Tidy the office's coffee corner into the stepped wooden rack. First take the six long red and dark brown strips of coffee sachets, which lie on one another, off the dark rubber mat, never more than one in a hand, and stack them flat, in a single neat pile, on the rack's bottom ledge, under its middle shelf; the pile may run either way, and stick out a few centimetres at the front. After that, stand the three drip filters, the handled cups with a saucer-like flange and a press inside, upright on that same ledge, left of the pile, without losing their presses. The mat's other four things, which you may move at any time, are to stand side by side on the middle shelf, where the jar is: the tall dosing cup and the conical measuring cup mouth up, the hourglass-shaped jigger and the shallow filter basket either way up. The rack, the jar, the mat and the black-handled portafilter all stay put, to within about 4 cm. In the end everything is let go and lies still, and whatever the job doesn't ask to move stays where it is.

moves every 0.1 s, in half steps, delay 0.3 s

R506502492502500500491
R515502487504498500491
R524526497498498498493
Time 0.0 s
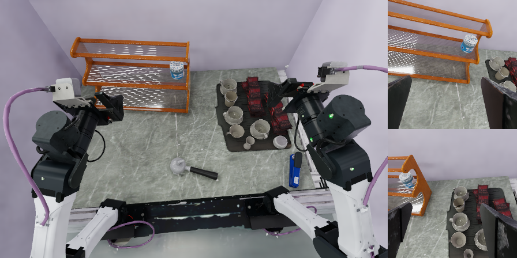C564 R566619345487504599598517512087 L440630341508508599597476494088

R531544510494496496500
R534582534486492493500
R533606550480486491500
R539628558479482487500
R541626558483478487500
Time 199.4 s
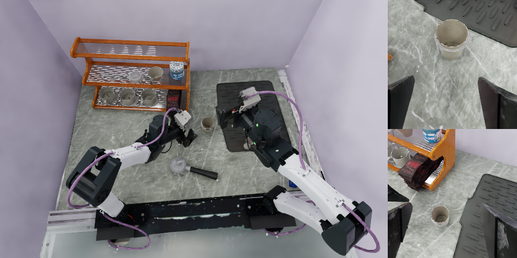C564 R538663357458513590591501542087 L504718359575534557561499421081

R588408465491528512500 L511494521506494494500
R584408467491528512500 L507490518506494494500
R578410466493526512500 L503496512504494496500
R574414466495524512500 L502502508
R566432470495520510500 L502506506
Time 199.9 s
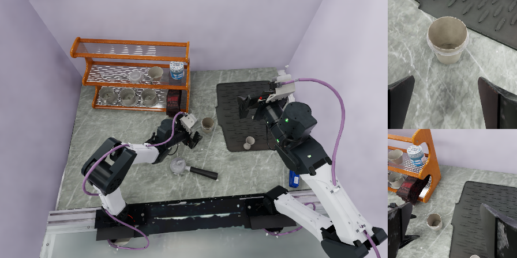C564 R554636351474506596596510525087 L507721362574531560563500422081

R556448473494518508500 L500508506
R539472482492512506500 L500508506
R527486488490508503500 L500504504
R516502493488506501500
R508508494490502501500 L500496502
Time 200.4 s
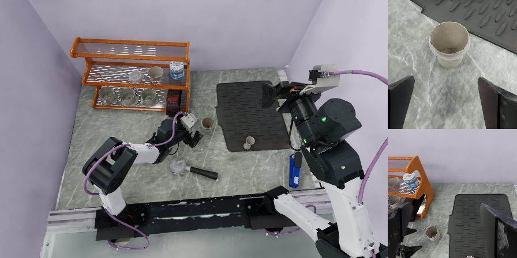C564 R564619346484499599598515516087 L507722362573531561564500423081

R502512496490500501500
R502512496492500502500
R502510496492500502500
R502508496494500502500
R502506496
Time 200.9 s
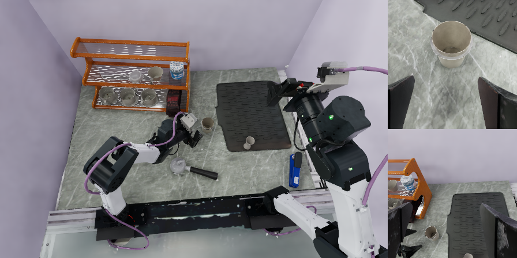C564 R566618346486501599598516513087 L507722363573531562565500424081

hold
hold
hold
hold
hold
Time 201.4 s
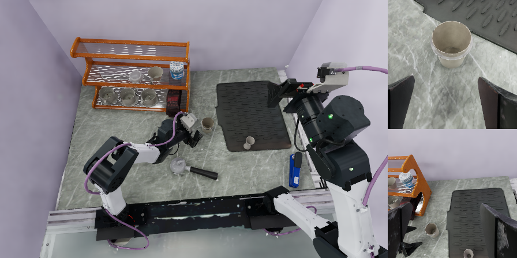C564 R566619345487504599598517512087 L507722363573531562565500424081

hold
L504504500
L508508500
L516518505
L524526507498502502500
L533538516
L539540522
L542542531
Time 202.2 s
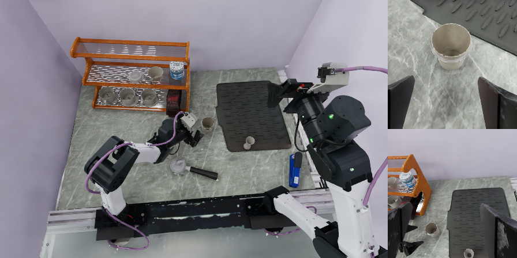C564 R566619345487504599598517512087 L510723364573531561564500423081

L542544533
L538540532
L534534530
L527526524502496498500
L523518521
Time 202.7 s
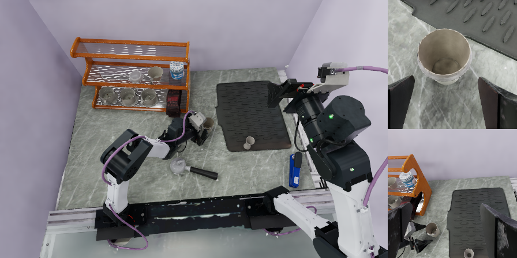C564 R566619345487504599598517512087 L518731369574532560563500422081

L513512513
L508508506
L502506502
L500506500
L500508500
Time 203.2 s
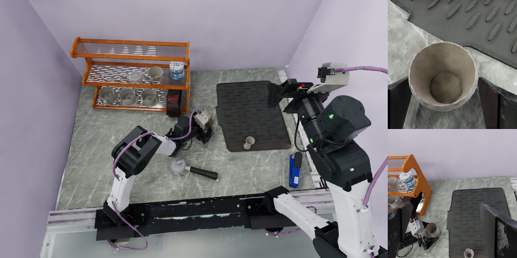C564 R566619345487504599598517512087 L522733373574531560563500423081

L500508500
L500508500
L500506498
hold
hold
hold
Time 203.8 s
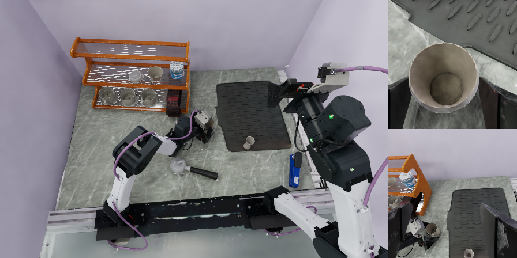C564 R566619345487504599598517512087 L522734373573531561564500423081

hold
L498500500500500500460
L500502500500500500460
L498502500500500500469
L498500500500500500479
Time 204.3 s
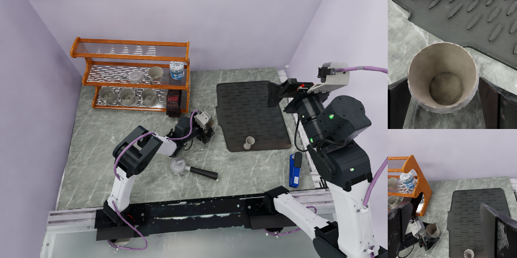C564 R566619345487504599598517512087 L522734373573531561564500423070

L500476502502500496479
L502450504506500494479
L502436502506500494490
L502420502506500494490
L498400502506500494490
L496388500504500494490
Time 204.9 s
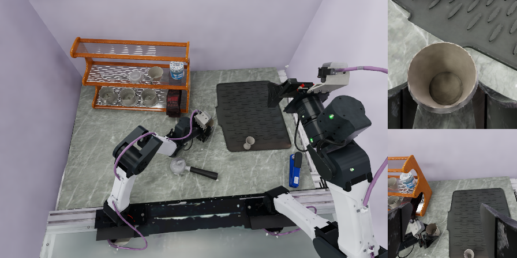C564 R566619345487504599598517512087 L522734373573531561564500423061

L480384497504496496490
L464388492502494498490
L435396488502488498490
L407410481500484500490
L367436472498476502490
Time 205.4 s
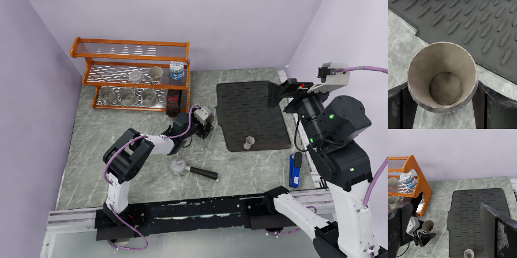C564 R566619345487504599598517512087 L521717372573527562565500424061

L346454469496470502490
L331464472496466502490
L325466478496464502490
L326464494496460502490
L327466504496458502490
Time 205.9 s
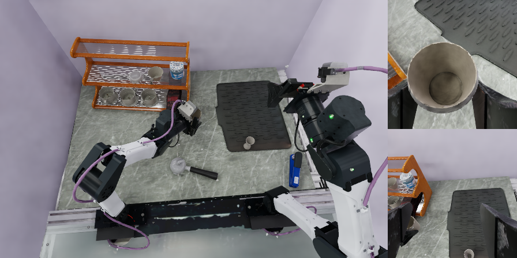C564 R566619345487504599598517512087 L496704367563527573576500435061

L333480520492458504490
L334494530488456505490
L337496543486458503490
L345482551488460503490
L354454566496464502490
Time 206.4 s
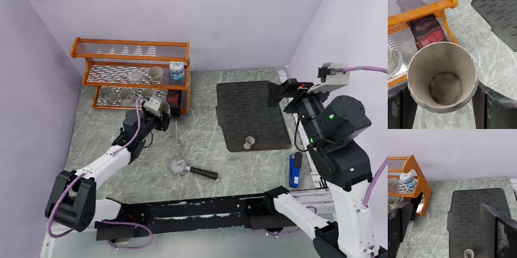C564 R566619345487504599598517512087 L466697371542526587590500457061

L361446574500468500490
L370458573498474500490
L374468571496480502490
L388468568496486502490
L400466564498492502490
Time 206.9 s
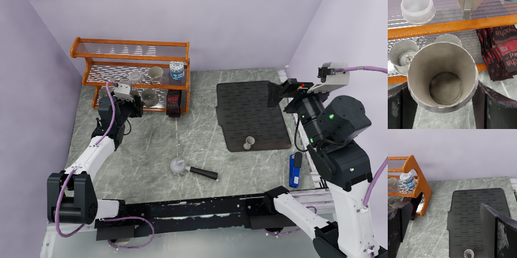C564 R566619345487504599598517512087 L433691386514530594599499486061

L421466551500496502490
L435470542500500502490
L458476528
L471478518500504502490
L486484507500506502490
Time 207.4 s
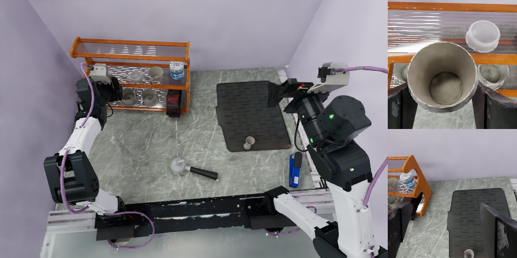C564 R566619345487504599598517512087 L415686398504531595600499496061

L496488502500506502490
L500488500502506504490
L500488500502506504490
L498488500502506504490
L498488500502506504490
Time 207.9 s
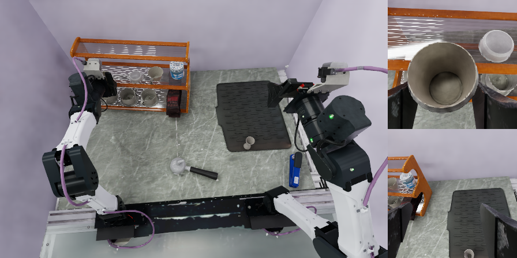C564 R566619345487504599598517512087 L411685400503531595600498497061

L498488500502504502490
L498490500
L498492500
hold
hold
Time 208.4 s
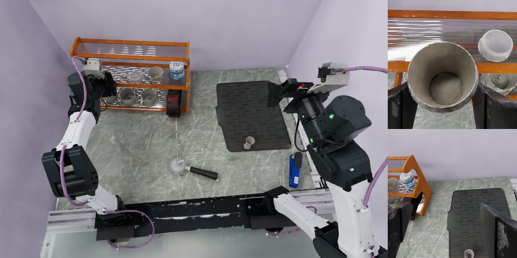C564 R566619345487504599598517512087 L411684400505531595600499495061

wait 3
L500504506
L501508512
L500514526
L502520540
L503526558
L504528568
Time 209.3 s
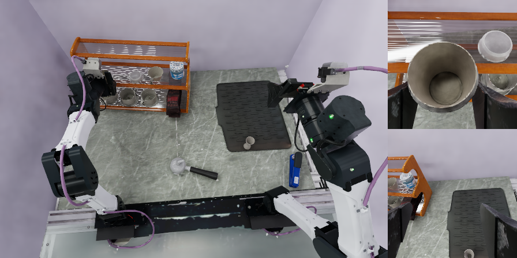C564 R566619345487504599598517512087 L411684401505531595600499495061

L508526577
L511522581
L510518573
L506516564506496500490
L503512548506496500490
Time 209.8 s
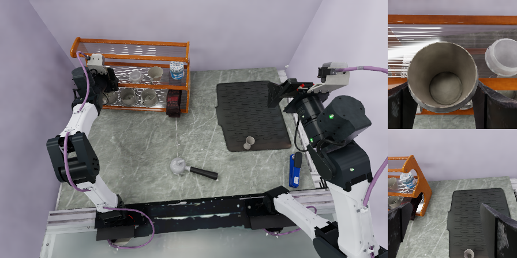C564 R566619345487504599598517512087 L411691412507533594600499493061

L504508538506496500490
L504504526506494500490
L505498520506494500490
L505496514506496500490
L505494512504496500490
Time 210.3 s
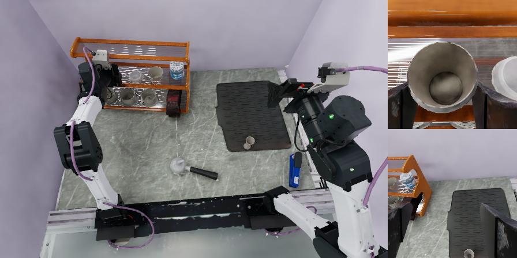C564 R566619345487504599598517512087 L411694420507533594600499493061

L503496510504496500490
L503498510
L504502508
L504502506
hold
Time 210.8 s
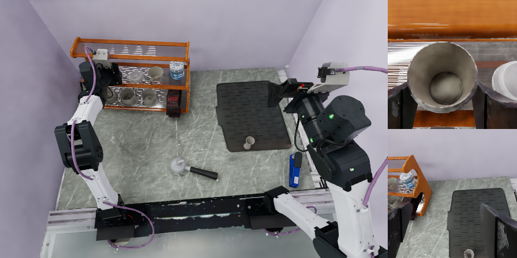C564 R566619345487504599598517512087 L412694422506531595600500494061

hold
L498496500
hold
hold
hold
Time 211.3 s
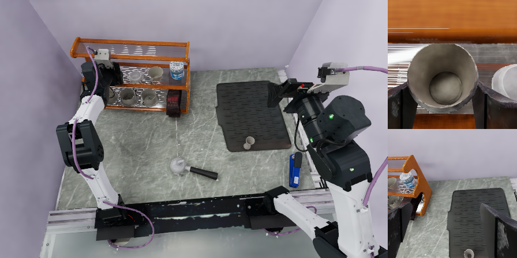C564 R566619345487504599598517512087 L412694422505531595600500495061

hold
L500500500500500500520
L500500500500500500520
L500500500500500500519
L500504496
L501484488500500500500
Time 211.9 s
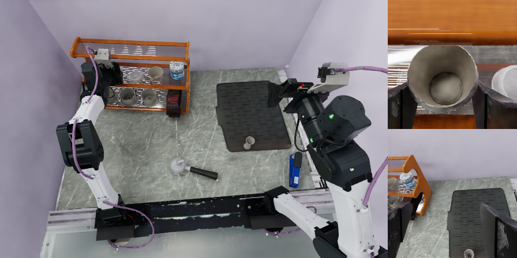C564 R566619345487504599598517512087 L412693423505530595600500495078

L501460480504500500500
L500454468
L499448454
L498452432
L497466416
L498480394494502500500
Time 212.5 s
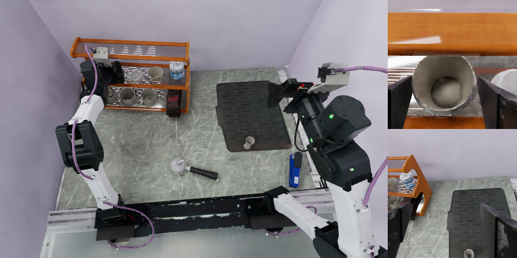C564 R566619345487504599598517512087 L412687421504526597600501495080

L495484380492502500500
L506490368490506499483
L522490367492510500483
L551508375490516499486
L575528384488522499500
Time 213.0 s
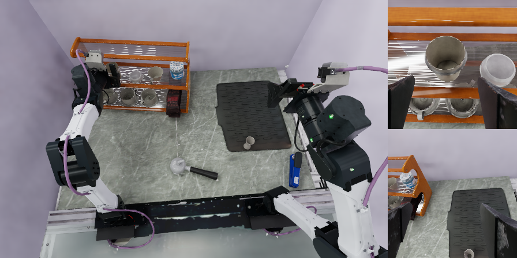C564 R566619345487504599598517512087 L411679405503524597600501497076

L606552400486530499500
L635568414486536501500
L664586429484544501500
L676592442484546501500
L675586446488544503500
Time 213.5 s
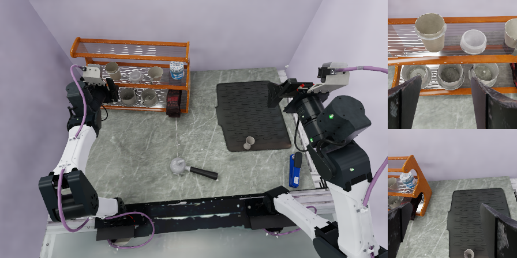C564 R566619345487504599598517512087 L427678384515525596599500484063

L671578446492542504500
L666570440496540504500
L658564439498536502500
L654564437498534502500
L652568437496534502500
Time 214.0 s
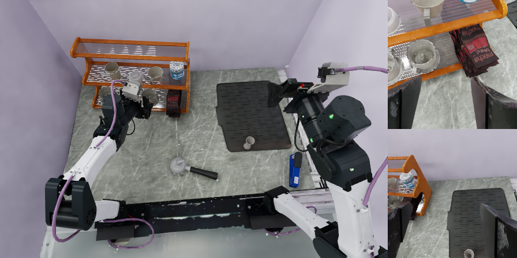C564 R566619345487504599598517512087 L464690374544529585589500454063

L652574435494532504500
L650576435494532504500
L648576433494530504500
L648572433496528504500
L646566432496526502500
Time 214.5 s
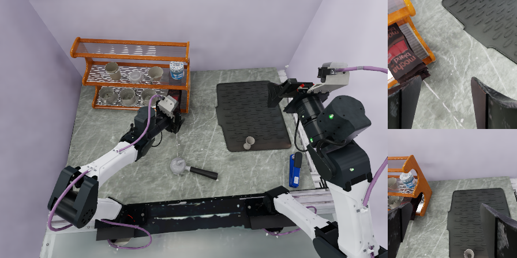C564 R566619345487504599598517512087 L495697363563529572575500434063

L650552435500524500500
L650540443502520498500
L647536446504518496500
L633538456502514496500
L618540465500510498500
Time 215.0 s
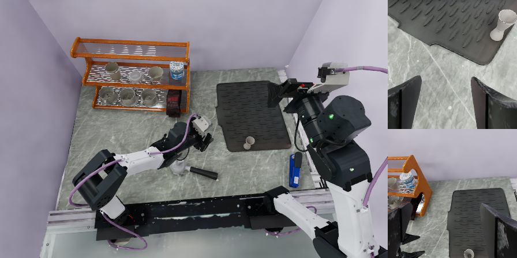C564 R566619345487504599598517512087 L529711347578532553557500418063

L591538479500506498500
L573532488
L546524497
L530520504500498500500
L512514505
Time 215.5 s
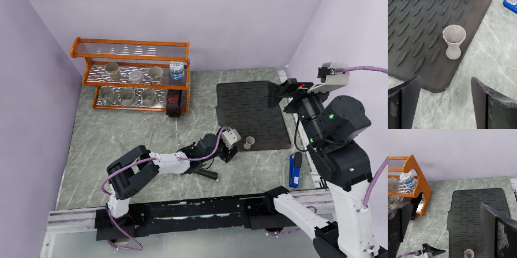C564 R566619345487504599598517512087 L551717340583530546549499413063

L504512504
L498514502
L496514502
L496516502
L496516500
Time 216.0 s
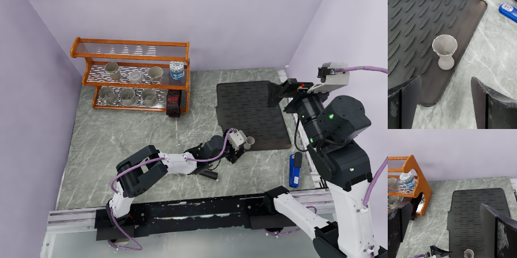C564 R566619345487504599598517512087 L555717340584529547549499413063

L496514500
L496512500
L498508500
L498506500
L498506500
L498504498
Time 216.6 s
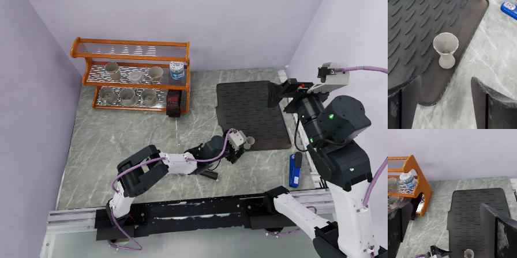C564 R566619345487504599598517512087 L554718340583529547550499413063

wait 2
L504510502
L508518504500500504500
L519530511
L531532520
L545532527
L550534529
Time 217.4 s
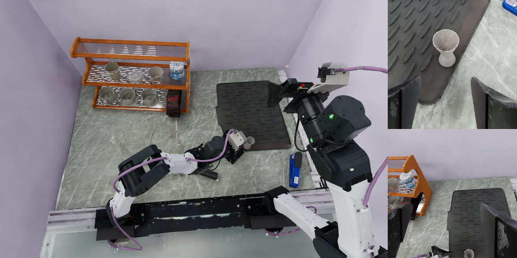C564 R566619345487504599598517512087 L556723341582532547550499413063

L552530531
L550528531
L543522525
L533516520
L519508511500500500500
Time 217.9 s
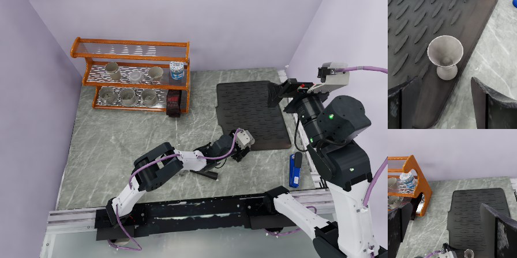C564 R566619345487504599598517512087 L564730347582531547550499413063

L514504507
L508500502
L506500502
hold
hold
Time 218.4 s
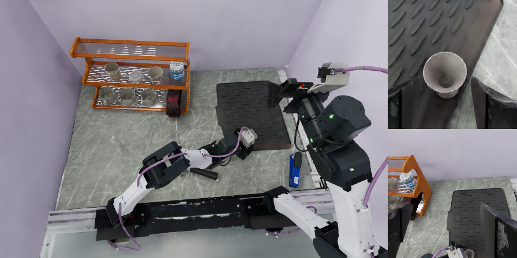C564 R566619345487504599598517512087 L568732349583530548550499413063

hold
L502504500500502502460
L502504500500502502460
L500502500500500500461
L498502500500500500481
L500474500502500498481
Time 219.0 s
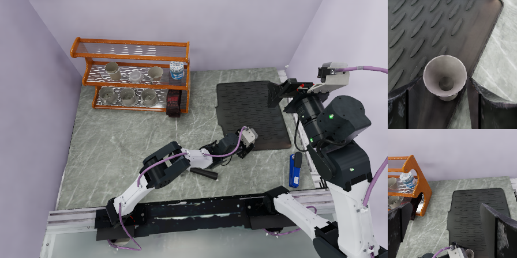C564 R566619345487504599598517512087 L569731350583530548550499413032

L502448500504500494481
L502430500504500494490
L500416500504500494490
L488398503504498494490
L478378507504496492490
L451364513507492490490
L425364518507488490490
